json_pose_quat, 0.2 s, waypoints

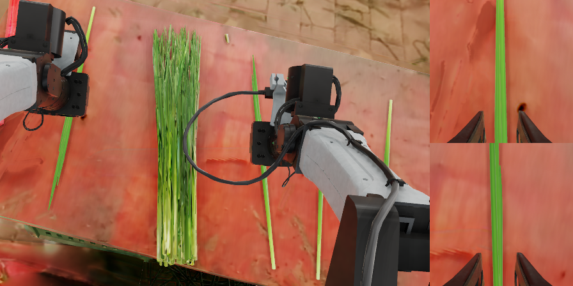R 415 -115 60, 47 10 -88, 22 -98 0, 26. L 413 241 58, 48 7 -88, 16 -99 0, 27. Camera 4 -9 718, 51 -2 -86, 19 -97 13
{"right": {"position": [0.415, -0.115, 0.060], "rotation": [0.027, -0.963, -0.106, -0.247], "gripper": 0.026}, "left": {"position": [0.413, 0.241, 0.058], "rotation": [0.019, -0.966, -0.077, -0.248], "gripper": 0.027}}

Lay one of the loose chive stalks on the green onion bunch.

{"right": {"position": [0.416, -0.113, 0.056], "rotation": [0.026, -0.962, -0.106, -0.248]}, "left": {"position": [0.414, 0.243, 0.056], "rotation": [0.019, -0.965, -0.076, -0.249], "gripper": 0.026}}
